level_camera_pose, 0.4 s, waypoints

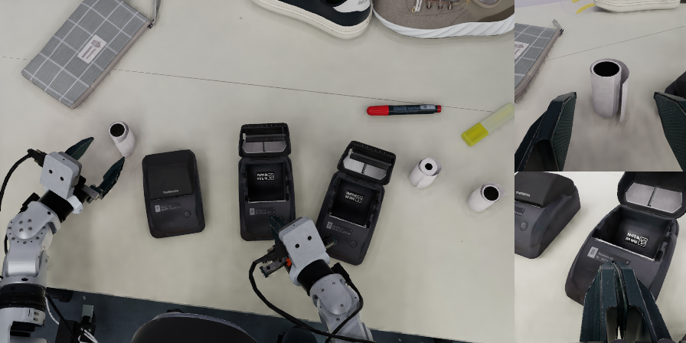R 26 853 212, -50 35 79, 85 2 53, 0. L -247 857 328, 51 21 83, 85 3 -53, 59. Camera 915, 0 95 33, 100 0 0
R506713303450535579585502553000 L438714332551521583585503447059

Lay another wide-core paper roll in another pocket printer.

R510711303451531582586500551000 L438716333550512586586499449060
